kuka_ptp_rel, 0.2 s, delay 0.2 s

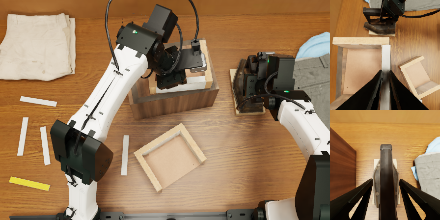R joints -2 93 55 -14 -1 -2, 414 -261 117, 62 0 -78, 1 -100 1, 59. L joints -28 120 121 -74 25 54, 375 -27 214, 3 -51 -86, -100 -7 0, 17. Camera 27 23 907, 35 0 -94, -2 -100 -1

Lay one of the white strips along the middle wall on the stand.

R: PTP_REL {A1 0.01, A2 0.05, A3 0.01, A4 -0.01, A5 0.04, A6 0.10}
R: GRIP(58.3)
L: PTP_REL {A1 0.22, A2 -0.03, A3 -0.03, A4 -0.08, A5 0.05, A6 0.21}
L: GRIP(9.0)
